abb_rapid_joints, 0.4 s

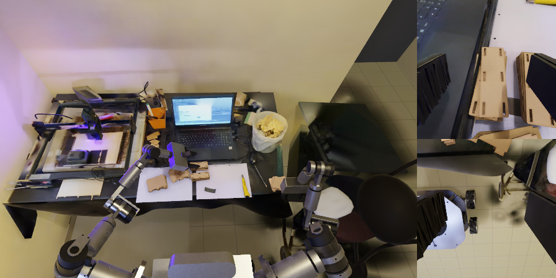R joints 124 -75 -54 -106 10 148 -8, 337 -453 103, -2 -2 -100, -2 -100 2, 72. L joints 25 93 -75 -46 -62 64 48, 569 26 84, 14 -75 -65, -98 -18 0, 72. Camera -90 -8 1263, 56 -3 -83, -5 -100 1
T_ROB_R: MoveAbsJ [124.5,-75.4,-54.2,-106.2,10.4,147.6,-7.8], vmax, fine, tool0;
T_ROB_R: g_MoveTo 72.0;
T_ROB_L: MoveAbsJ [25.4,93.4,-74.9,-46.1,-62.2,63.7,47.7], vmax, fine, tool0;
T_ROB_L: g_MoveTo 72.0;

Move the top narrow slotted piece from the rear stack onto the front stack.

T_ROB_L: MoveAbsJ [25.4,94.5,-74.4,-45.0,-61.9,62.4,48.0], vmax, fine, tool0;
T_ROB_L: g_MoveTo 55.4;
